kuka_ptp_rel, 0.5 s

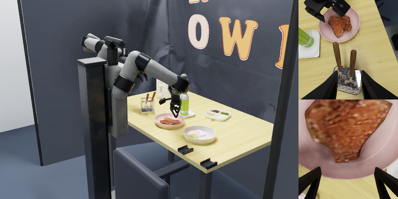R joints -56 35 -73 -106 -32 19 -77, 464 -39 70, 6 -6 -100, 70 71 0, 75. L joints -67 89 -70 -107 36 -19 -69, 396 234 248, -2 -67 -74, -98 16 -12, 33. Torso joints 560. Base. Camera -733 -1448 843, 54 77 -34, 82 -57 0

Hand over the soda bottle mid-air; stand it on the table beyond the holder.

R: PTP_REL {A1 3.06, A2 4.47, A3 7.43, A4 -1.94, A5 8.97, A6 0.17, A7 4.58}
R: GRIP(76.4)
L: GRIP(34.1)
